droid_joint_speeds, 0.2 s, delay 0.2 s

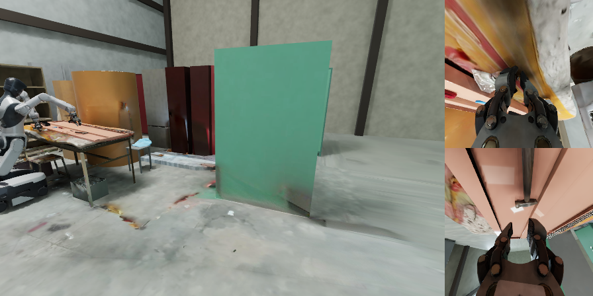R joints 50 -67 -116 -72 -42 -35 -18, 446 -599 136, 10 -30 -95, 99 3 10, 31. L joints 135 92 -117 -121 22 -9 -24, 305 127 23, 17 7 -98, -78 61 -9, 4. Camera -1482 -3700 657, 88 39 -28, 40 -92 0

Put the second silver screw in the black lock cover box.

[0.00, 0.00, 0.00, 0.00, 0.00, 0.00, 0.00, 0.74, -0.36, -0.12, -0.12, -0.17, -0.11, -0.22, 0.02, 1.00]
